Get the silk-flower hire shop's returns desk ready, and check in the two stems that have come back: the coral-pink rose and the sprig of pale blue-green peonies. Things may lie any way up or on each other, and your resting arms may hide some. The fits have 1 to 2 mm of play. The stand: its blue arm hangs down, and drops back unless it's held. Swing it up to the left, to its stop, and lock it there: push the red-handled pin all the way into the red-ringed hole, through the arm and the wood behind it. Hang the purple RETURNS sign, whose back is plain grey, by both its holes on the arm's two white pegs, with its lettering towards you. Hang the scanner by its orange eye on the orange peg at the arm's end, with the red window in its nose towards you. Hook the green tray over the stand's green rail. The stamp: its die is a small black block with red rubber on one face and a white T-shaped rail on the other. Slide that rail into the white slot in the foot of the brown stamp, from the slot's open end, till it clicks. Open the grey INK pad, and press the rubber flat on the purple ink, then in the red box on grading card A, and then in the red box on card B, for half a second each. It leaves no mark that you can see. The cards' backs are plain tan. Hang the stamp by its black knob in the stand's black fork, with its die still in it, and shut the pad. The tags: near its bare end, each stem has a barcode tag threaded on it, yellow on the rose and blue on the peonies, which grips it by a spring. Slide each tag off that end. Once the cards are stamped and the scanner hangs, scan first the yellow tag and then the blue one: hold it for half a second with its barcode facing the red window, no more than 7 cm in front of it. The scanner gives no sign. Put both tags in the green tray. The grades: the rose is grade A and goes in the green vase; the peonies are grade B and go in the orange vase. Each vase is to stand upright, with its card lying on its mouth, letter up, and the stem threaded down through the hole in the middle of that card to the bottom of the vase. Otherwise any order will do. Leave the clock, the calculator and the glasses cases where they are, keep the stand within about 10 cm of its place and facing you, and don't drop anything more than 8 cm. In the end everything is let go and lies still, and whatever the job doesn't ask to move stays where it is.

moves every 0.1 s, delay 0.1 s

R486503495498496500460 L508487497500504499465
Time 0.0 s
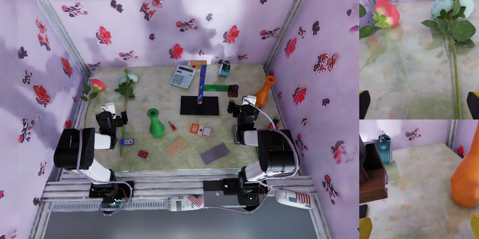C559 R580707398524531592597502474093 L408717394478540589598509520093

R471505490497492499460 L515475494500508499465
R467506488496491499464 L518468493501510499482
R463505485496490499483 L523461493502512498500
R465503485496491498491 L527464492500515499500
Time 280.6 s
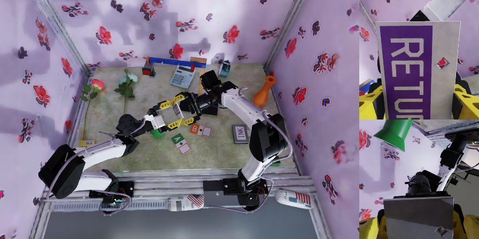C559 R495671360409526469541547421080 L498658354592475530539548421061

hold
hold
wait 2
R504500501
R509499503
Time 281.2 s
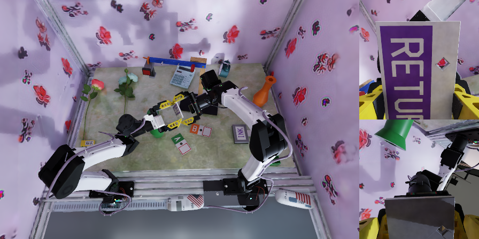C559 R495670360409526469541547422080 L498657354592475530539548421061

R518500506501501500500 L498496500
R528502509501501499500 L496493501
R535512510505502496460 L495488504496499498490
R537519508508502493460 L494488509492498498490
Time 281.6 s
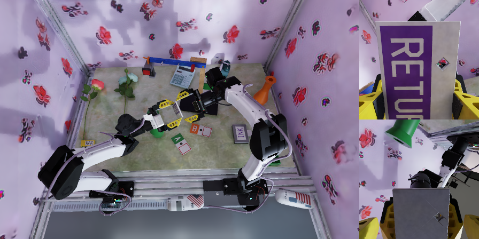C559 R502668364408528473538552424061 L497654354591473530540549423061

R539526503512503490467 L498494516483497498490
R540530504516503486487 L500500523477495497490
R542533502519503484493 L502506528471494496490
R544534497519502482500 L502510531469492495490
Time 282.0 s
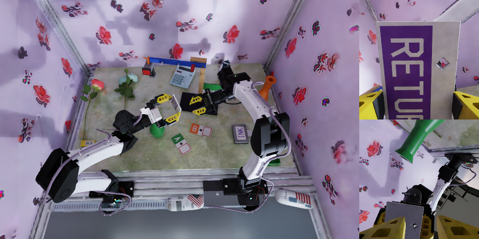C559 R514673368409539483539559430028 L497648358589472535544537418061

R533526493514501486500 L502513526474493496490
R533524492514500485500 L503515527474493496490
R536526492515499484500 L504518528473493495490
R533524492511500485500 L505518525476494496490
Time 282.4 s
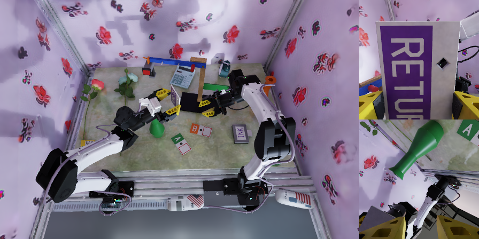C559 R524679369414551492544566439028 L496647364585474546551518416061

R536525490511499484500 L505518524476493495490
R538527488512498482500 L505518524474493495490
R535525487509498484500 L504516522477494496490
R538526487509498482500 L503517523477493495490
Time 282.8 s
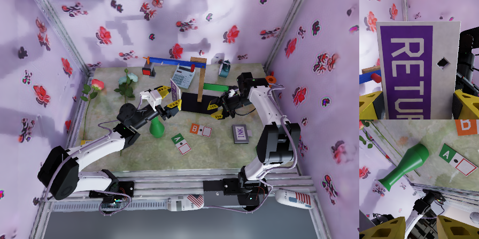C559 R534684368422562501552567447028 L496647370581477555556500417061

R540527486509496481500 L503519524476492494490
R537526486508497482500 L504520522478493495490
R539526486507495481500 L504519522478493494490
R541527487506494480500 L503518521477492493490
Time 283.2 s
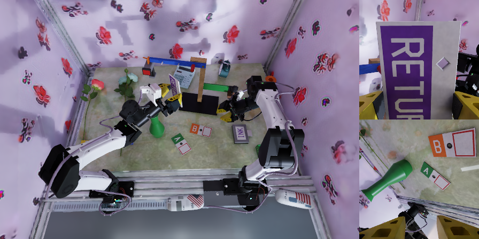C559 R544689367431572507562564455028 L496647375575481563560482422061

R541527489505494481500 L503518520479492493490
R543528487503493480500 L502518520479492493490
R545528486501492479500 L502520521479492492490
R544527485500492479500 L502519520479492492490
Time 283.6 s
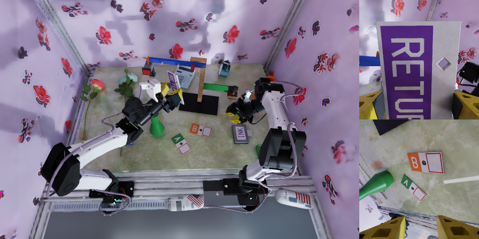C559 R556694368443581511573556462028 L495647379569485570563465431061

R546527483498491479500 L502519519480492492490
R547528480496490480500 L501519518480491492490
R546528479495489480500 L501519518481491492490
R547528476493488481500 L500520518481491491490
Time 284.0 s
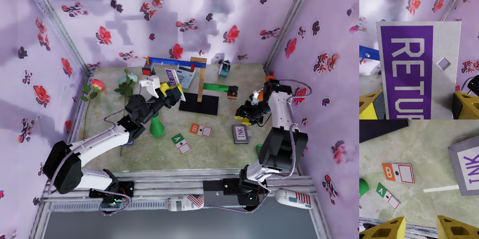C559 R570697366458590513584544469028 L494648383563489577563450441061

R547529473491487481500 L500520518481490491490
R546528471489488482500 L500520517481490491490
R546526468487487483500 L500519516482490490490
R545525465486486484500 L499519516482489490490
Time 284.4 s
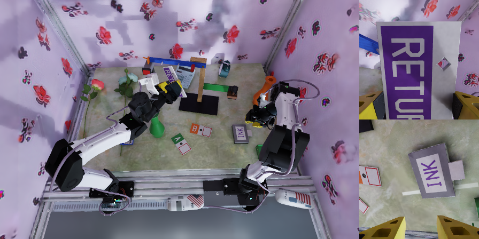C559 R583702363472596509593529477028 L493648387555493583561435454061

R544523464485486485500 L498521516482489491490
R542521461484485486500 L498521515483489490490
R541519459482485486500 L497521515483489490490
R539518458481485488500 L498522514484489490490
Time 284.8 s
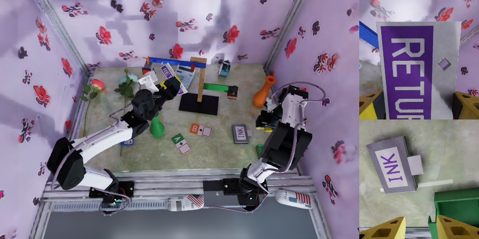C559 R596705357485599501598515486028 L492649391546498589556424469061

R538518455480485489500 L497521514484488489490
R538518453479485490500 L497521513484487489490
R532517456480487492500 L497520511486488490490
R528522459482488494500 L495521512486486488490
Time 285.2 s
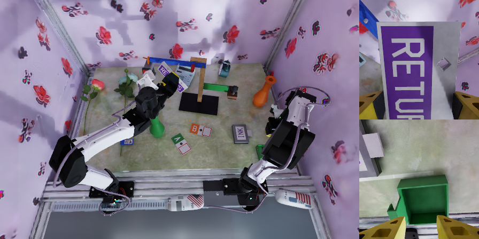C559 R608708348496599489600503495028 L490649393537502593548414483061

R525527462483489495500 L494521512485484486490
R520529469486492496500 L492521513485482485490
R517527478490494497500 L491521512485481484490
R512520486493496497500 L489521510486480483490
